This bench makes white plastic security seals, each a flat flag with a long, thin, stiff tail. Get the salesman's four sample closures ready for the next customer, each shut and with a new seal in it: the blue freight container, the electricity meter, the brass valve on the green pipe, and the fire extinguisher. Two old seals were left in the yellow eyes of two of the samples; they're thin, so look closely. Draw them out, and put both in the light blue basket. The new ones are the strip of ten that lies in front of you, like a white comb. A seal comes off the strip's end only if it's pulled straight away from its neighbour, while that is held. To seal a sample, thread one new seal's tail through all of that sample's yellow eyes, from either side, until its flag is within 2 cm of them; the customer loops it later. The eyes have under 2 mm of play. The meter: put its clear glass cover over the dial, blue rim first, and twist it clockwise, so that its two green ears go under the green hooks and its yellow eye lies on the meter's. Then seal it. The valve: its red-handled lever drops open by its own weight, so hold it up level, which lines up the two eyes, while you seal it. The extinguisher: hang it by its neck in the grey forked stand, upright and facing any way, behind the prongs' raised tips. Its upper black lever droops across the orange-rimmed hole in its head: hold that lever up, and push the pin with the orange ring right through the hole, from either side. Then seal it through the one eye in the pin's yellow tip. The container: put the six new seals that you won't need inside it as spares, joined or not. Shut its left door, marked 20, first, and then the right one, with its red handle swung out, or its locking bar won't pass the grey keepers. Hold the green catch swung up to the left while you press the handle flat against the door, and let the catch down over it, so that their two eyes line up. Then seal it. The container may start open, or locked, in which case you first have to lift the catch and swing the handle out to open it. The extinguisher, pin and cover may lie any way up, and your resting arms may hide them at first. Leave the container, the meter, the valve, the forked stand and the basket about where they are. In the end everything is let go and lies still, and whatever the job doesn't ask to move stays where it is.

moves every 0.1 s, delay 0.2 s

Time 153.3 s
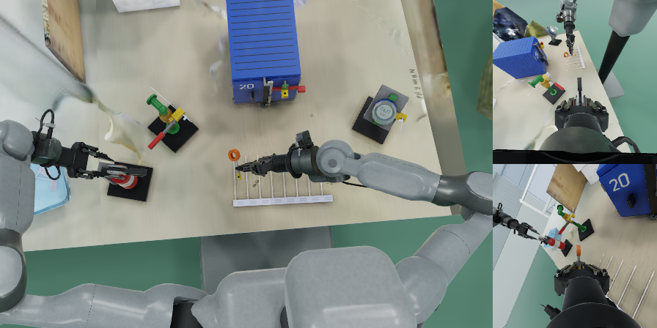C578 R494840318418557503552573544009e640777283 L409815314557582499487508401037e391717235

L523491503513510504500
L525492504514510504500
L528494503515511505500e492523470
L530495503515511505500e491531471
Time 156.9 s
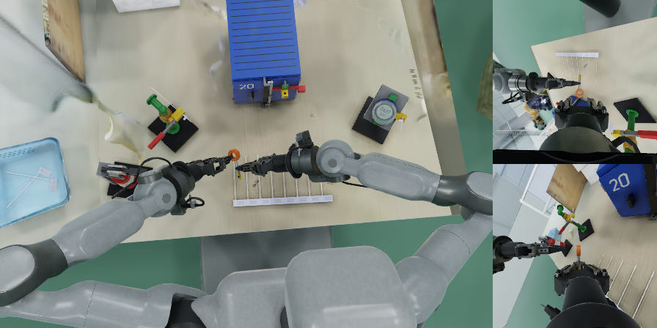C578 R494840318418557503552573544009e640777283 L487827322553572545418558503053e390725240

L501501498
L500501498
L500501498
L500502498
L500502498
L500502498
L500502498
L500502498
L500501498
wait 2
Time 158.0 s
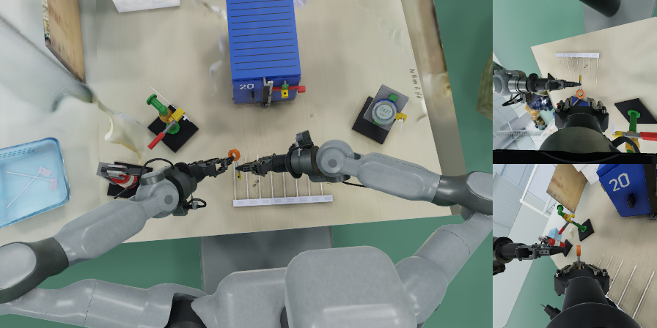C578 R494840318418557503552573544009e640777283 L487827322553572544418558504053e390725241

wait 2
L505507504
L508513507
L509515507
L505510505500501500500
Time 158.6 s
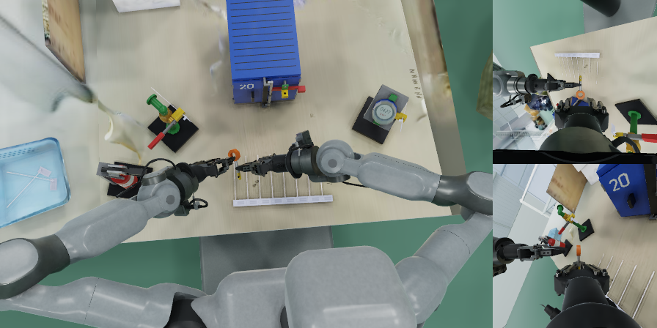C578 R494840318418557503552573544009e640777283 L489829323553572544418557504053e391725245

L504507504
L504507505
L505507505
L503505504
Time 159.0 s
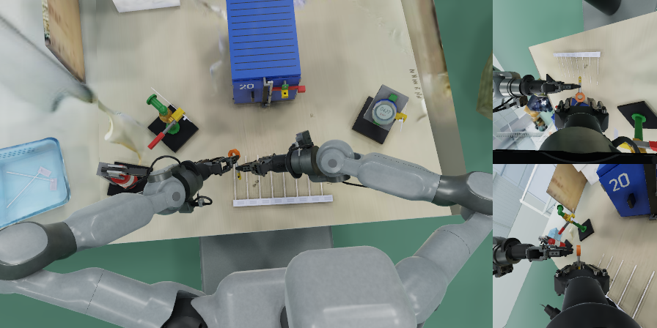C578 R494840318418557503552573544009e640777283 L491833324553572544418557505053e394724251

L503504504
L504504504
L504505504
L503504503
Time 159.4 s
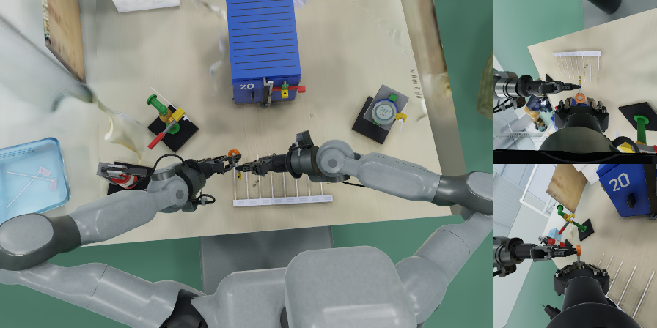C578 R494840318418557503552573544009e640777283 L493835326553572544418557505053e395725255

L501502502500500500460
L501501502500500500460
L500500502500500500460
L501500501500500499468
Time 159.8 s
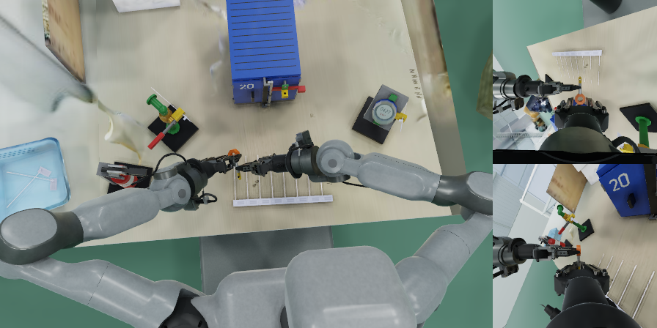C578 R494840318418557503552573544009e640777283 L493836326553573544418557505033e396725257

L501500501500500499468
L501499501500500500468
hold
hold
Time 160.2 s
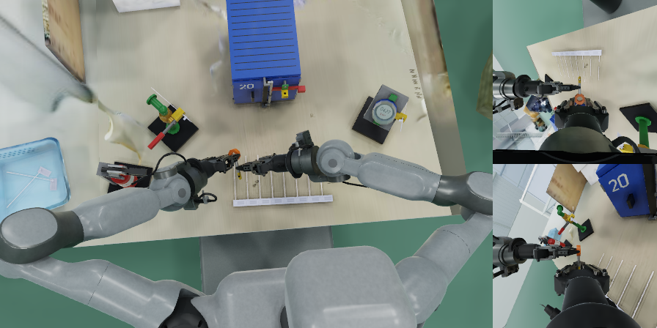C578 R494840318418557503552573544008e640777283 L493836326553573544418557505033e396725257

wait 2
R499500499500500500516
R499500499500500500516
R500500499500500500513
R501501501500500500505
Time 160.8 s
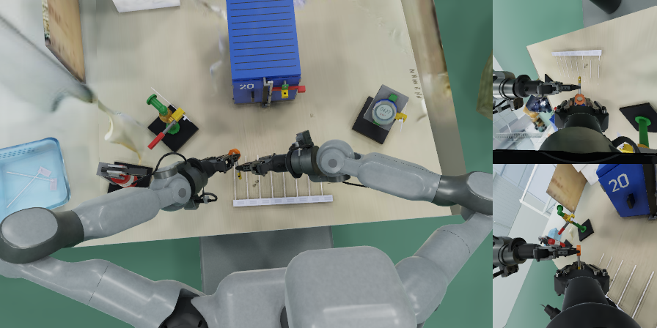C578 R493840317418557503552573544019e640777283 L494836327553573544418557505033e396725257

hold
R502502502
R502502501
R513494501
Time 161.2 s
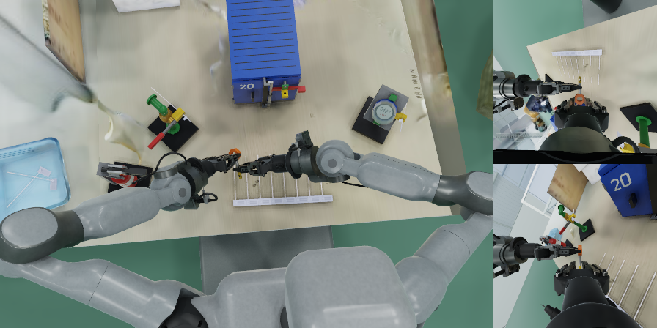C578 R493839317417556503552573544023e641777282 L494836327553573544418557505033e396725257

R524486500
R517482502505500501500
R503484502509499502500
R484488497512496503500e497494508 L485497500501505503490
R473490496514495504500e489499515 L471493501503510507490
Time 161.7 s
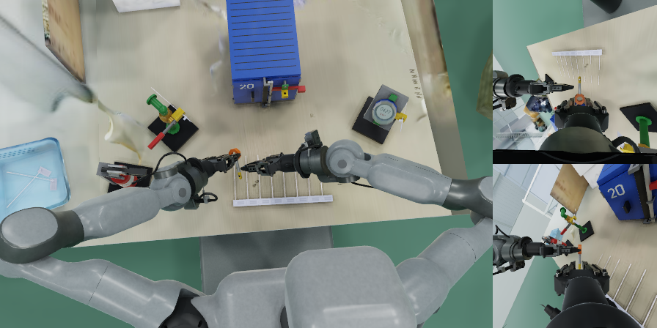C578 R498834317417555505550571549023e644774281 L494836327553573544418557505033e396724256

R478495494510495502500 L472493505503506506490
R477494494509495503505 L473492505502507506490
R472493497513495504505 L469491503502511508490
R478495495509497503500 L473493507502506506490
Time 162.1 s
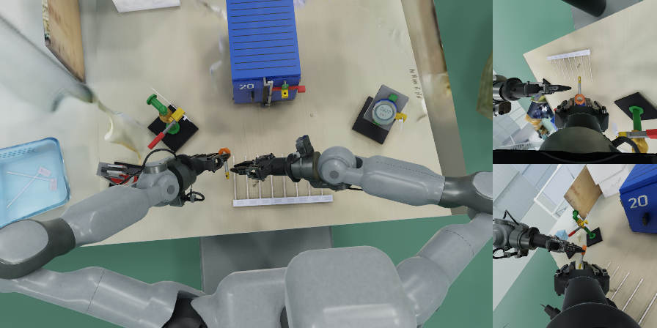C578 R488830316413549510542562566025e640775284 L483833326552577537415548520033e394721249

R477496493509496503500 L473494508500506506490
R471494495514495504500 L468494506497509508490
R477496494509496503500 L474494510499505507490
R477496493509496503500 L475494512497505507490
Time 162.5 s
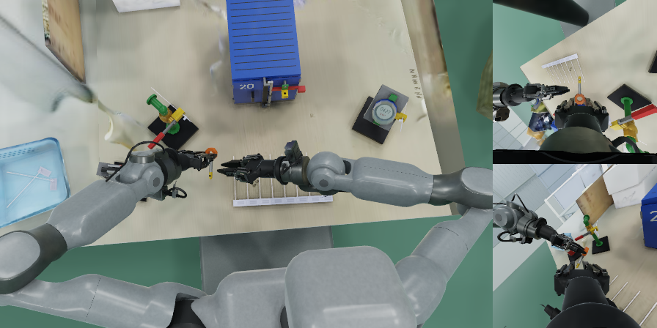C578 R479828315411543512536553577027e636777288 L473831327549582530414542528033e394717246

R472494498514496503500 L470496510492508508490
R478496495509496502500 L474495514496504506490
R477495494509496503506 L473495515496502507490e519476518
R473494498513496504506 L469497510492503510490e528468526
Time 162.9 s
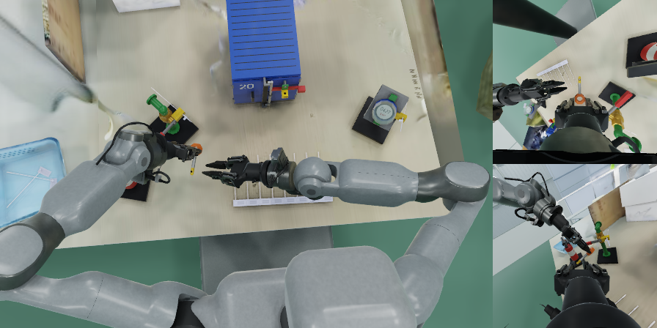C578 R470825313408538513530543585027e629781292 L464829331544587521413536532033e398710250

R478496496509496503500 L473496513495502509490
R478497495509496502500e482501512 L473498511497499508490
R474494497513496503500 L467499509496498511490e527476518
R477495496510496503500 L472498509497498509490e531473520
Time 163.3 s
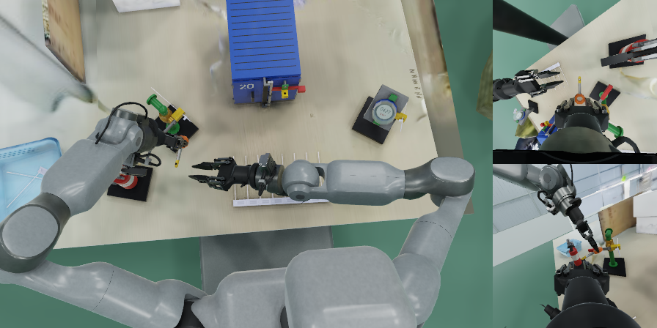C578 R461823313406532513524530592032e623783295 L454828334534593512410529532033e407702257

R477495496509496503500 L471497509498497510490
R474494498512496503500 L464499506497495513490
R477495497510496503500 L471498507498497511490e528482514
R477495496510496503506 L471496506498496509490e532481515
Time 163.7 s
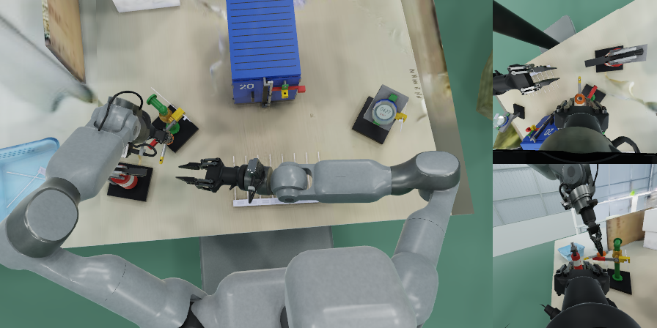C578 R451820311404525512517515597032e615784299 L442827337519598509405516527033e416694262

R476495498512496503506 L465496503497494509490
R477494497511497503500 L466496503497494508490
R487498498505499501500 L474496501497495506490e524490512
R496500499 L479496500497496504490e529489514
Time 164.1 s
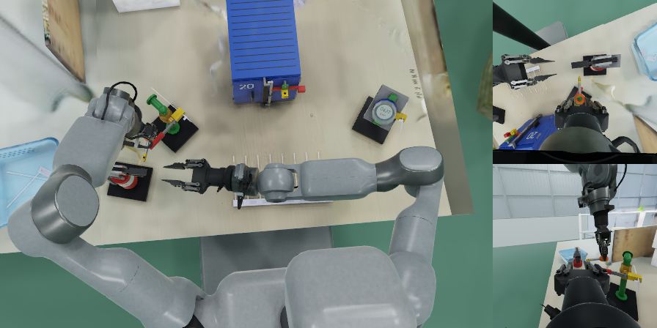C578 R442818310402519511511501599037e608785302 L430825338508600506402506520033e425689267

L480496499498497503490
R500500502 L483498499498497502490
L488499498498497502490e521496511
L490499499e526495513
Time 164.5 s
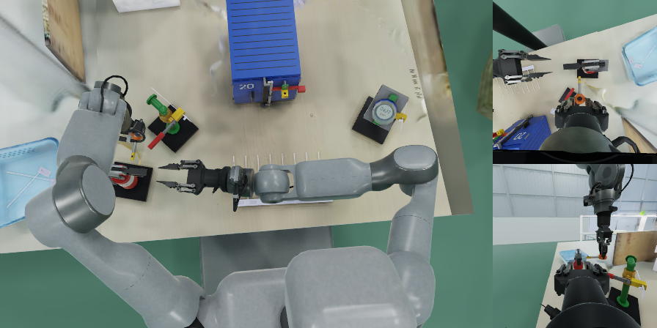C578 R441818309402519510511500599038e606785303 L424824338504600503401503515033e433686271

R501501502 L489499498498499502490
R501501502 L489499498498498502490
L491499500
L493499500499498501490e514499508
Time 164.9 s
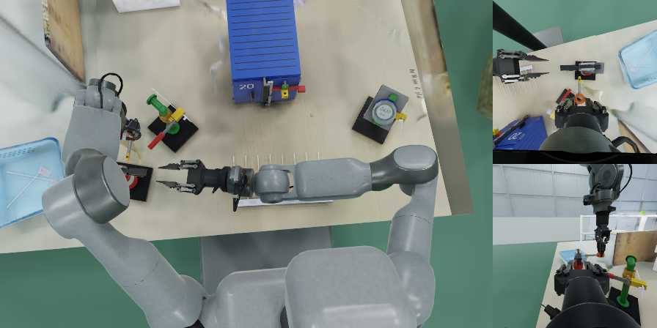C578 R441818309402519511511500599038e606785303 L420823337502600501401502512033e439685274

L495500499e514499508
L496501500
L498501500
hold
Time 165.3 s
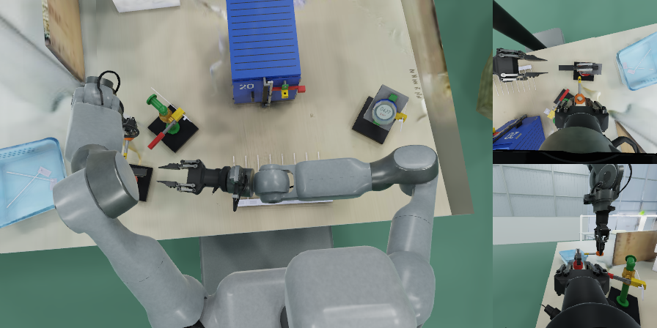C578 R441818309402519511511500599038e606785303 L419823337501600500401501511033e442685275

hold
R489502502
R477504503500499501500
R475503501
R480502499
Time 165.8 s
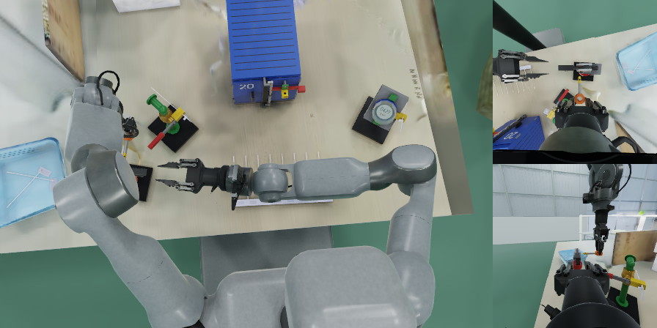C578 R438819311402519511511500599038e603786303 L419823337501600500401501511033e442685275

R484501499
R486501499
R491500499500500500495
R496499499500500500495
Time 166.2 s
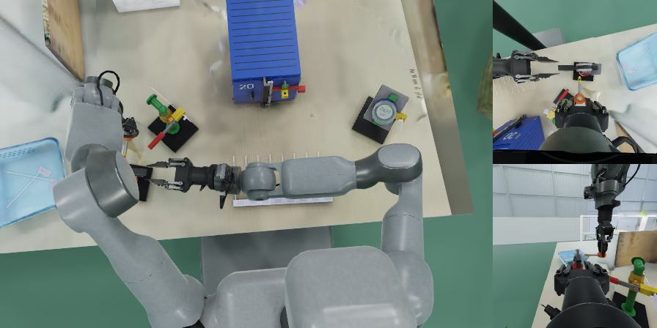C578 R431820311402519510511500599037e597788304 L419823337501600500401501511033e442685276

R498498499500500500494
R499498499500500500494
R499498499500499500494
R499498499499499500494
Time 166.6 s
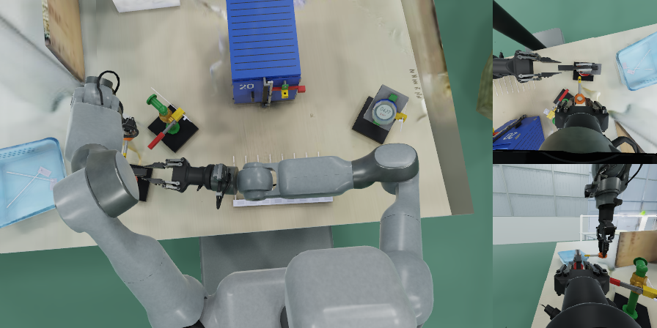C578 R431821311402519511511500599031e595788305 L419823337501600500401501511033e442685276

R499499500500500500494
R499499500500500501494
R499499499500500501494
R499500498500500500494
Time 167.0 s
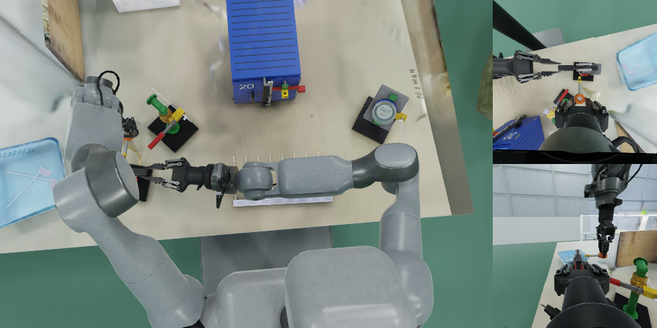C578 R430820311402519510510500599024e595788305 L419823337501600500401501511033e442685276

R499499499500500500494
R499499498500499500494
R499499498500499500494
R499499499500500500494
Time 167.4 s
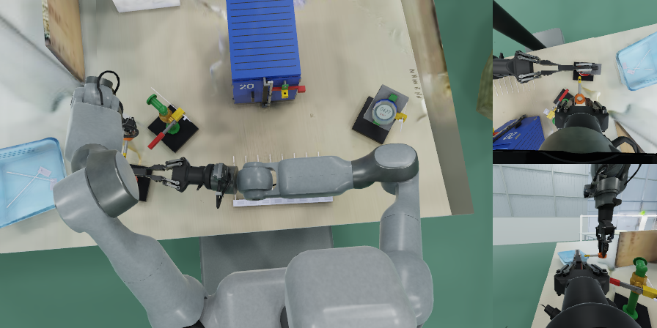C578 R430820311402519510510501599017e595788305 L419823337501600500401501511033e442685276

R500499499500500500495
R500499499500500500495
R499493499500500500507
R499487499
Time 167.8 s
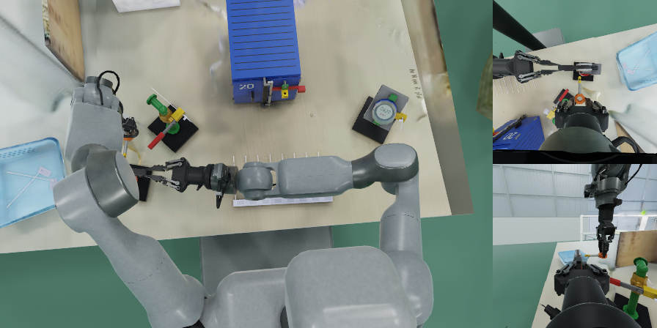C578 R430820311402519510510500599017e595788305 L419823337501600500401501511033e442685276

R498481499
R497478499
R496479499
R495480499
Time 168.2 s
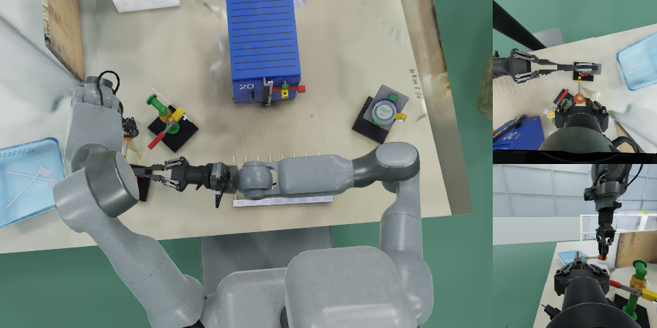C578 R430816311403520510511501599017e595786305 L419823337501600500401501511033e442685276

R496486499
R497491499
R498495498
R498496498
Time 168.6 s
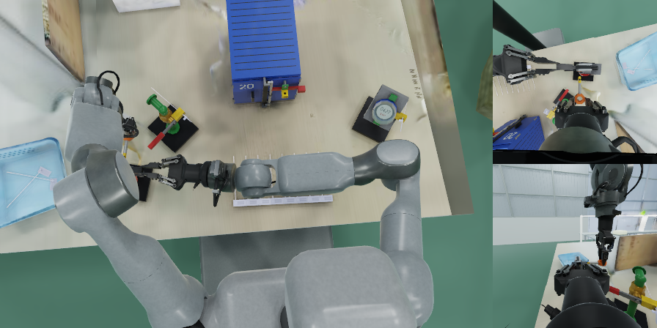C578 R429812311402519510511500599017e595785306 L419823337501600500401501511033e442685276

R498496498
R498496499
R499496499
R499496499
R499496499
R499496498
R499496498
R499497499
R499497499
R499497499
R499498499
R499498499
R499498499
R499498499
R499498499
R499498499
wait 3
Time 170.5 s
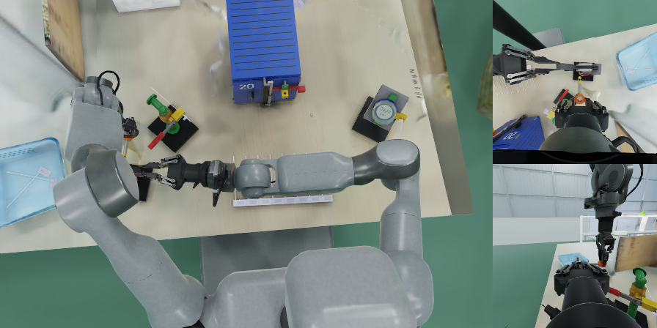C578 R429811311402519510511500599017e595785306 L419823337501600500401501511033e442685275

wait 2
L499500494500501501508
L499499490
L499499489499500501500
L499499491e508496499
L499500491e508496499
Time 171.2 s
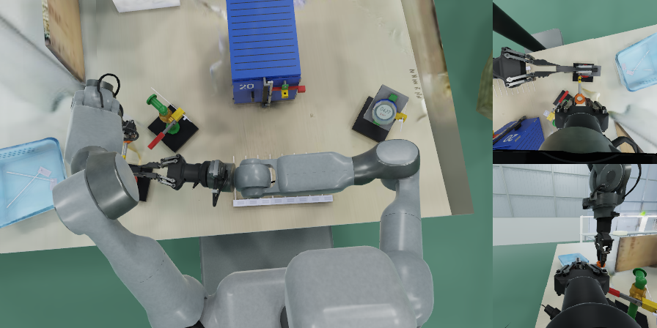C578 R429811311402519510511500599017e595785306 L418823335500600500401500511034e442684275

L500500492
L500500492
L500499493
L499500493
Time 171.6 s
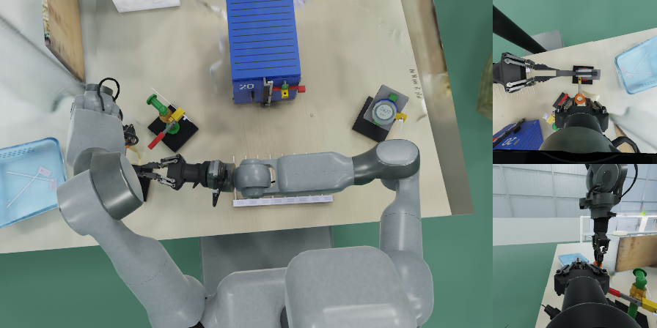C578 R429811311402519510511500599017e595785306 L418823332500600499401500511034e444683274

L499500495
L499500497
L500500499
hold
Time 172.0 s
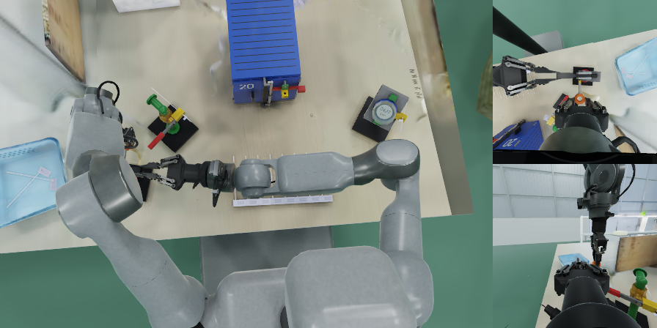C578 R429811311402519510510500599017e595785306 L418823331500600499401500511034e444682273

L499500491
L498500483
L498500485
L499500487
L499500488
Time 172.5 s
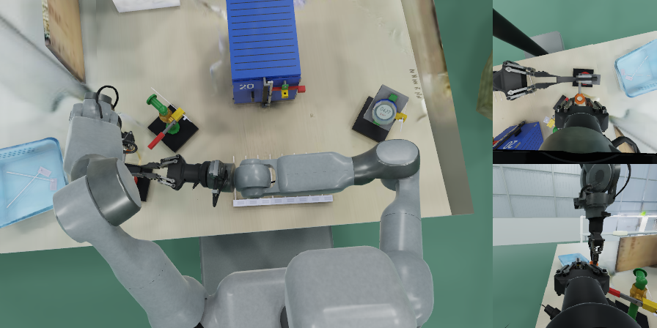C578 R429811311402519510510500599017e595785306 L417822327500600499401500511034e443681271

L499501486
L499501489
L499500490
L499500491
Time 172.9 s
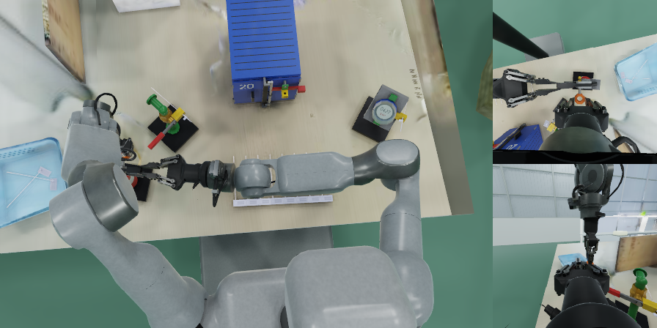C578 R429811311402519510510500599017e595785306 L417822322500600499401500511034e443679269

L499500491
L499500491
L500500494
L500501497
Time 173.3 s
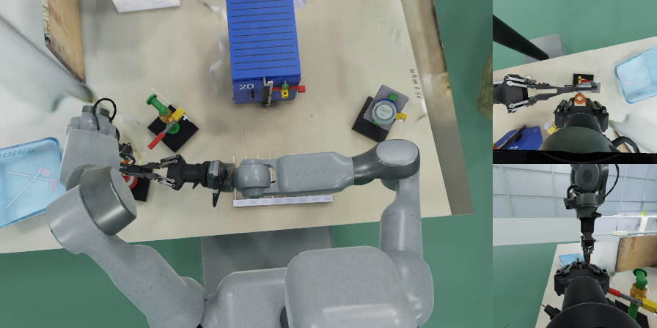C578 R429811311402519510510500599017e595785306 L417822320500600499401500511034e443678267

hold
hold
hold
R500501500500500500515 L500500499500500500514
R500501500500500500515 L500500499500500500514
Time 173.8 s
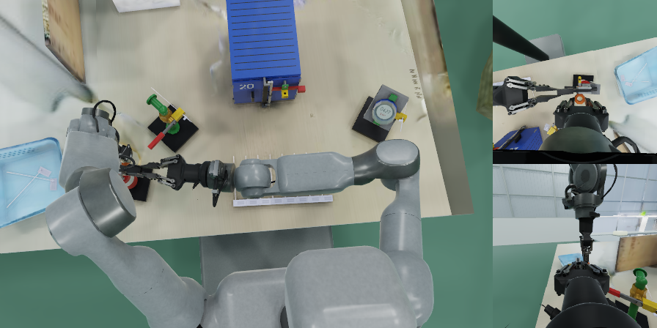C578 R429811311402519510510500599018e595785306 L417823319500600499401500511035e442678267

R500501500500500500512 L500500499500500500511
hold
hold
hold
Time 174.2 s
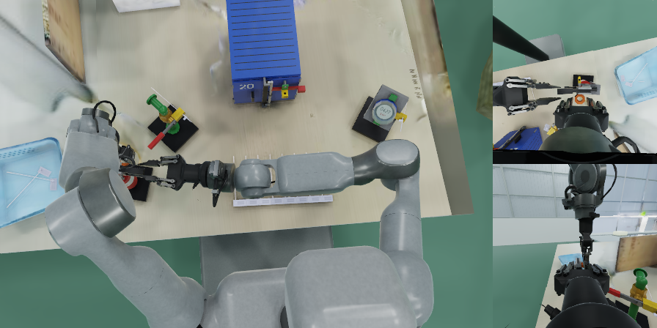C578 R429811311402519510510501599031e596784306 L417823319500600499401500511047e443677266

hold
R515501498500500499500 L501487500
R530502496500499498500 L501475499
R536502497 L501470501
R535510500500500495500 L504477498501496499500
R534517497499499493500 L506483495502492499500
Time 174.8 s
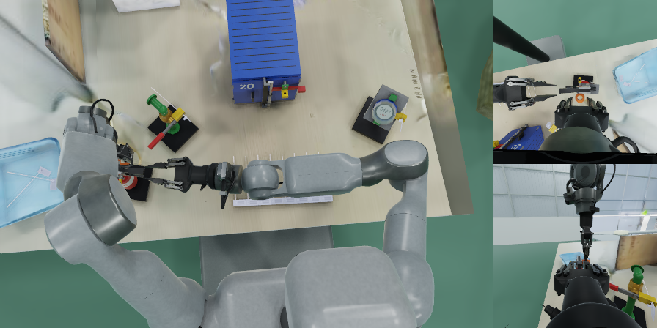C578 R437811309402520509509500600031e602783305 L417815319500600499401500511047e444674262

R532519497499499493500 L507486492502492498500
R532521497499499492500 L509489490502491498500
R532522496499499492500 L510491490503490498500
R532521497500499492500 L510492488503490498500
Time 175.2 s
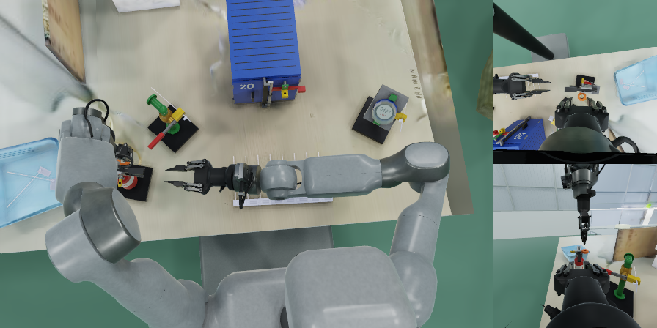C578 R449819307405530507507501600031e612779303 L420809316502600503400502499047e447670256

R532522497500498492500 L511494488502489497500
R532522497499498492500 L511496488502489497500e500494483
R532522497499499492500 L512497488502489497500e497494482
R532522497500499492500 L515499488501489496500
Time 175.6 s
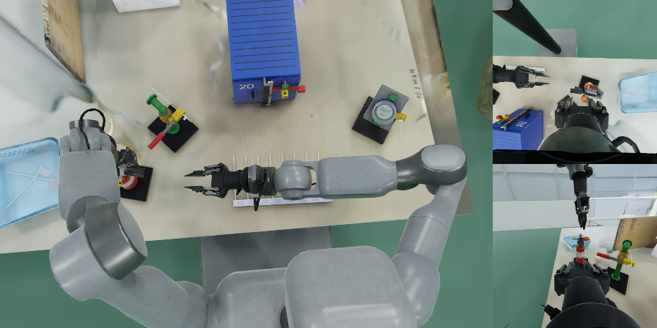C578 R461828305409540503504501600031e621775300 L423807312505600507402506483047e450667251

R532522496500499492500 L515502488500489496500
R532522497499499492500 L514504488499489497500e498498491
R519512498499499495500 L508502492499494498500e490500489
R519512499500499495500 L512504493499494497500
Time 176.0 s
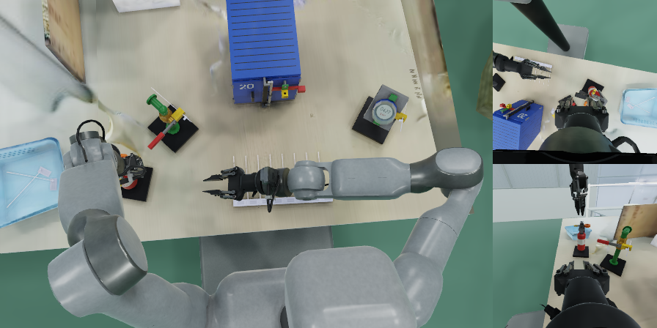C578 R474837303414550501502502600031e627772298 L428807308508599510406511467047e450665247

R525517496500499494500 L514507492499491496500
R532523496499499492500 L516511487497490496500e493502498
R532523496499499492500e512487494 L516514486496490496500e487504499
R531521497500498492500e511487495 L520514489497490494500
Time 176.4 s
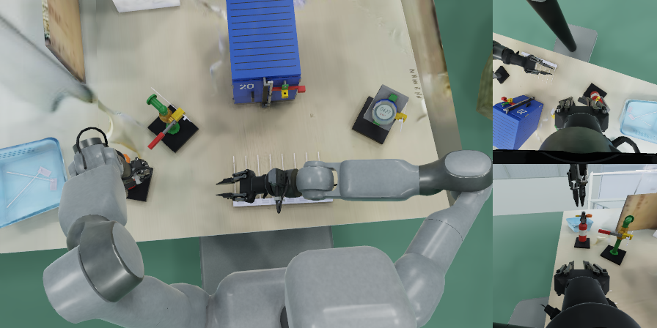C578 R483844301418557499501503600031e631769295 L433810304511599509411514456047e448666245

R532521496500498492500 L519515489496490495500
R519512499500500495500 L511510492497494497500
R519513498499500495500 L511512492497495497496e482506500
R525517496499498494500 L516516492496491496500e477509502
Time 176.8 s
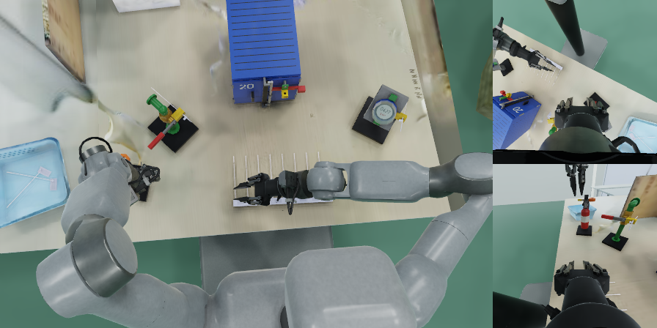C578 R493852300424565497499503600031e635765293 L439815300517598506419518445047e445667247

R532522496499498492500 L522519490495490494500
R532522498499499492505 L521519490495491495500
R531521497500499492505 L519521490495490496500
R532522497500499492500 L520521490495490496500e487512514
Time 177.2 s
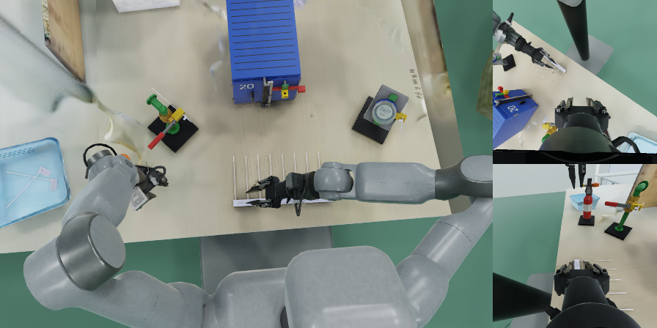C578 R504860297431572494496505600032e638764291 L446821297523597504428519433044e440671250

R519513498499500495500 L522524490494489497500e485515517
R507504500 L526526491494487496500
L520521492495490497500
L519522493496490498500
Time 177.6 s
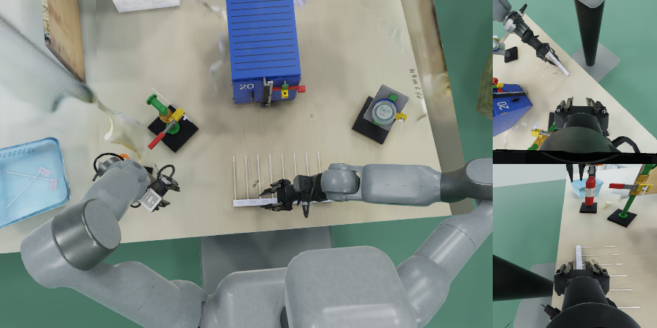C578 R512865296436577493496506600035e640762289 L454831294527596501442517420044e437676258

L522526496496488498500
Re498495503 L521523494495490498500
Re498494503 L521522496495490498495
L523525499495488498495e493524524
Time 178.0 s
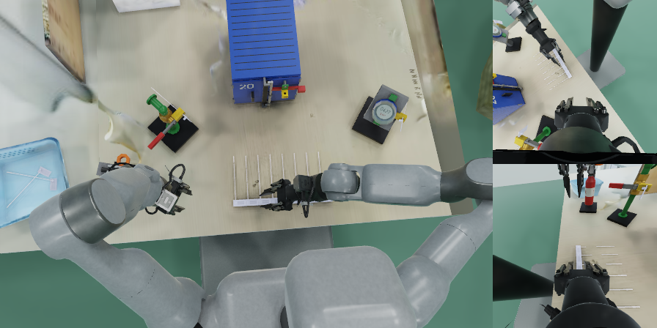C578 R512865297436577493496506600035e640762290 L462840292529596500456513411044e435682268

L521523499496490499500e493523521
L523521500496490498500
L528522502495488498500
L525521503496490498500
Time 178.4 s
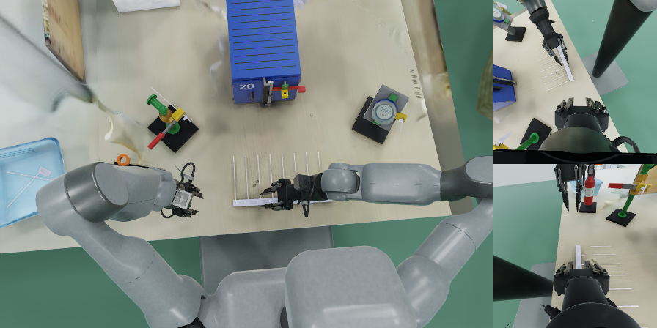C578 R512865297436577493496506600035e640761290 L470849291531595499471508405040e434691276

L527519505496491498500
L529518506495489498500
L530516507496491498500e498525516
L518510504498495498500e496516509
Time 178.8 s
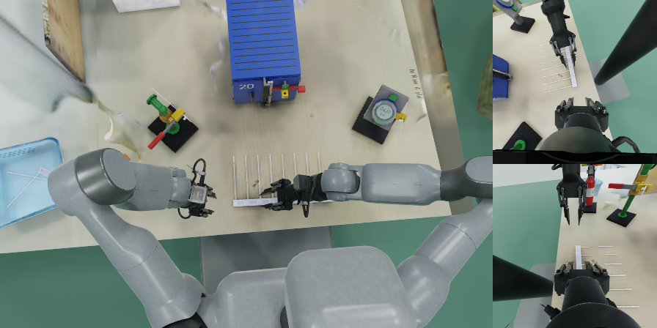C578 R512865297436577493496506600035e640761290 L481856293534594498488502401040e434699284

L516507504498495498500
L516508505498494499500
L516508505498496499500
L513506504498497499500
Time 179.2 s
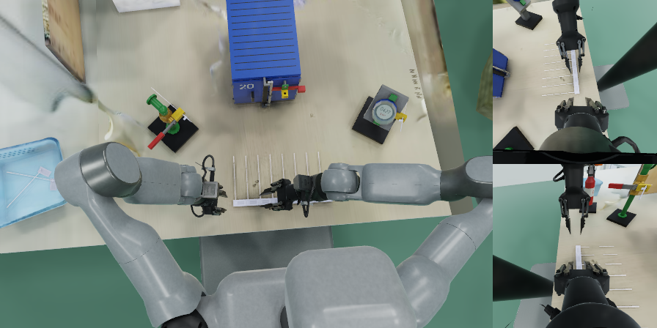C578 R512865297436577493496506600035e640761290 L488861294536593497497498400040e434706288

L510505504499497499500e498510504
L509504503499497499500e497509503
L508504503499497499500
Re498496503 L508504504499498499500
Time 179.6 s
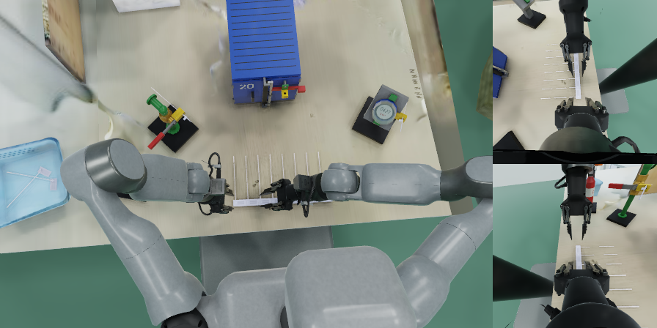C578 R512865297436577493496506600035e640761291 L492862295537593496501496400040e435709290

Re498495503 L508504503499498499500
L507503502499498499500
L505502502
L502501502
